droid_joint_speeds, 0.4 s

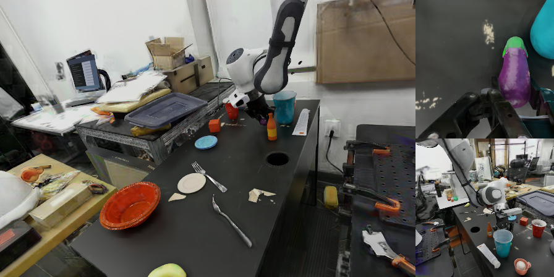R joints -19 36 -4 -117 -46 149 -63, 516 -271 22, -10 -40 -91, -99 17 3, 35. Camera 231 536 452, 53 -70 -47, -84 -49 -22

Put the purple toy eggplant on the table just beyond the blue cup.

[-0.02, 0.00, 0.02, 0.00, -0.02, -0.01, 0.01, 1.00]
